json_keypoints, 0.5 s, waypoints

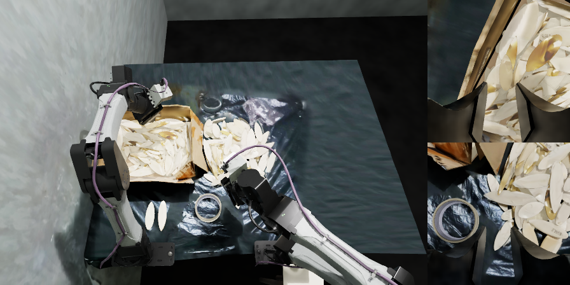R 192 -58 139, 62 49 -61, 62 -79 0, 32. L 473 230 123, 37 -39 -84, -87 -46 -17, 36. Camera -48 -10 918, 45 1 -89, -1 -100 -1
{"right": {"points": [117.2, -116.6, 211.7, 176.2, -37.4, 138.9, 208.1, -77.9, 138.9]}, "left": {"points": [428.4, 276.8, 224.5, 448.1, 217.0, 118.6, 497.0, 243.0, 127.9]}}

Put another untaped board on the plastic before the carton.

{"right": {"points": [116.5, -115.7, 212.2, 176.1, -36.5, 139.6, 208.2, -77.8, 139.8]}, "left": {"points": [432.4, 275.4, 218.5, 448.3, 212.6, 113.8, 496.8, 238.5, 120.2]}}
